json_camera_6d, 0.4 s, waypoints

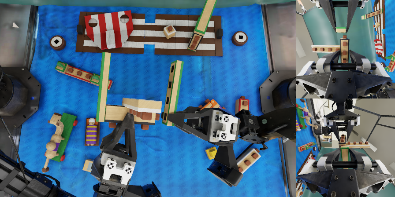R 48 39 408, -96 -15 -23, 23 0 -97, 31. L -41 44 398, 33 -94 7, -24 -2 97, 31. Camera 678, 0 -20 -98
{"right": {"position": [0.048, 0.039, 0.408], "rotation": [-0.149, 0.988, -0.032, 0.234, 0.004, -0.972], "gripper": 0.031}, "left": {"position": [-0.041, 0.044, 0.398], "rotation": [0.912, 0.339, 0.231, -0.240, -0.016, 0.971], "gripper": 0.031}}

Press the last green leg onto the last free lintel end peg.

{"right": {"position": [0.044, 0.040, 0.414], "rotation": [-0.149, 0.988, -0.026, 0.227, 0.008, -0.974], "gripper": 0.000}, "left": {"position": [-0.042, 0.039, 0.393], "rotation": [0.919, 0.334, 0.208, -0.220, -0.003, 0.976], "gripper": 0.000}}
